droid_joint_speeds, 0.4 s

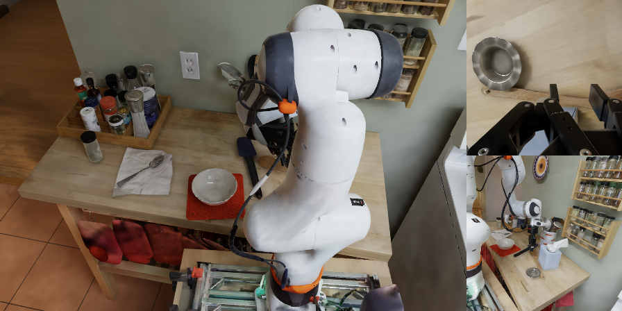R joints 12 -3 -4 -148 -20 131 49, 383 -1 101, -18 -28 -94, 44 84 -33, 39. Camera -449 115 964, 70 5 -71, 8 -100 0

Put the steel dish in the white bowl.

[-0.54, -0.11, 0.21, -0.14, 0.00, 0.10, -0.09, 0.57]
